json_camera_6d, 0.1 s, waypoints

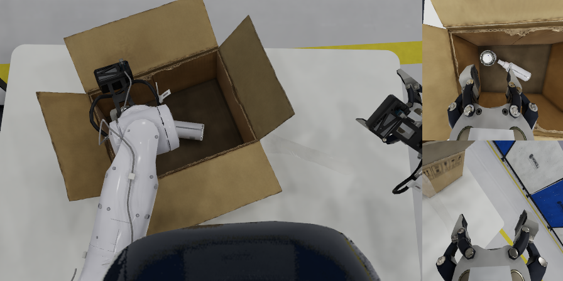R 317 -88 885, -50 -63 60, 57 -76 -32, 107. L -163 -51 988, -23 -18 96, 93 -33 16, 62. Camera 1089, 0 -27 -96
{"right": {"position": [0.317, -0.088, 0.885], "rotation": [-0.651, -0.179, -0.738, 0.569, -0.758, -0.319], "gripper": 0.107}, "left": {"position": [-0.163, -0.051, 0.988], "rotation": [-0.291, -0.925, -0.244, 0.930, -0.334, 0.157], "gripper": 0.062}}

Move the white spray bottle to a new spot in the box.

{"right": {"position": [0.317, -0.088, 0.885], "rotation": [-0.652, -0.179, -0.737, 0.570, -0.756, -0.320], "gripper": 0.107}, "left": {"position": [-0.149, -0.050, 0.980], "rotation": [0.050, -0.973, -0.224, 0.984, 0.009, 0.180], "gripper": 0.067}}
